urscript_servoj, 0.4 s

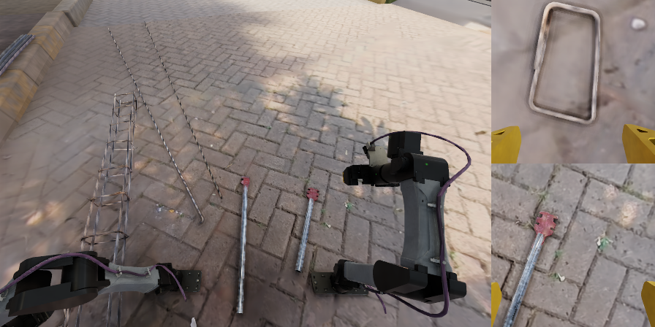R joints -13 76 98 -83 -5 -11, 274 -358 304, 50 -2 -86, -1 -100 2, 93. L joints 116 109 87 -61 19 70, -123 679 103, 23 26 -94, 71 -71 -2, 66. Camera -114 43 853, 63 0 -78, 1 -100 0
servoj([-0.2241, 1.3245, 1.7148, -1.4400, -0.0878, -0.1997]) # right
rq_move(0) # right
servoj([2.0290, 1.8972, 1.5236, -1.0614, 0.3320, 1.2254]) # left
rq_move(74) # left

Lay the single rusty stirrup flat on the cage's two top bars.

servoj([2.0178, 1.9065, 1.4960, -1.0544, 0.3732, 1.2454]) # left
rq_move(76) # left
